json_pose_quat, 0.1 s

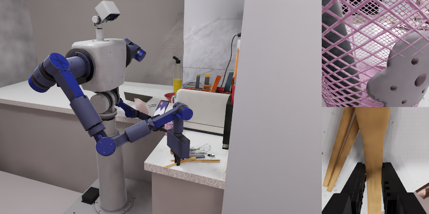R 484 -164 13, 0 1 -100, 71 -70 0, 12. L 344 144 37, 94 -34 -8, -34 -94 1, 81. Camera 756 -1148 670, -32 88 -34, 94 34 0
{"right": {"position": [0.484, -0.164, 0.013], "rotation": [0.002, -0.923, -0.385, -0.002], "gripper": 0.012}, "left": {"position": [0.344, 0.144, 0.037], "rotation": [0.120, 0.723, -0.125, 0.668], "gripper": 0.081}}

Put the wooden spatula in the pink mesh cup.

{"right": {"position": [0.484, -0.164, 0.021], "gripper": 0.008}, "left": {"gripper": 0.074}}
